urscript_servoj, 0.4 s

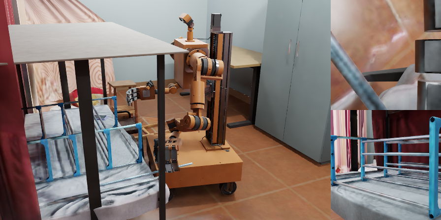R joints 54 -69 -85 -94 19 -27 90, 321 -323 216, -5 99 12, -59 -12 80, 114, tips -130 -31 146, -226 -161 109, -204 -194 105, -175 -219 94. L joints -97 -61 -23 91 59 -129 73, 312 558 26, 0 0 -100, -42 91 0, 35, tips -135 61 127, -131 103 125, -106 129 124, -83 154 110. Torso joints 358. Base. Camera 585 2128 964, -17 -92 -34, -98 18 0
servoj([0.9503, -1.2018, -1.4852, -1.6379, 0.3309, -0.4791, 1.5675]) # right
rq_move(0) # right
set_thumb([-0.130, -0.031, 0.146]) # right
set_index([-0.226, -0.161, 0.109]) # right
set_middle([-0.204, -0.194, 0.105]) # right
set_ring([-0.175, -0.219, 0.094]) # right
servoj([-1.6914, -1.0641, -0.3927, 1.5840, 1.0364, -2.2569, 1.2809]) # left
rq_move(181) # left
set_thumb([-0.135, 0.061, 0.127]) # left
set_index([-0.131, 0.103, 0.125]) # left
set_middle([-0.106, 0.129, 0.124]) # left
set_ring([-0.083, 0.154, 0.110]) # left
set_torso([0.358])
set_base([0.000, 0.000, 0.0000])

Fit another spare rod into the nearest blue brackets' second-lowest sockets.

rq_move(1) # right
set_thumb([-0.131, -0.031, 0.146]) # right
set_index([-0.225, -0.161, 0.110]) # right
set_middle([-0.203, -0.194, 0.105]) # right
set_ring([-0.174, -0.219, 0.094]) # right
servoj([-1.6666, -1.0788, -0.4213, 1.5603, 1.0579, -2.2301, 1.2753]) # left
rq_move(183) # left
set_index([-0.130, 0.103, 0.125]) # left
set_ring([-0.084, 0.154, 0.109]) # left
set_base([0.000, 0.000, 0.0002])
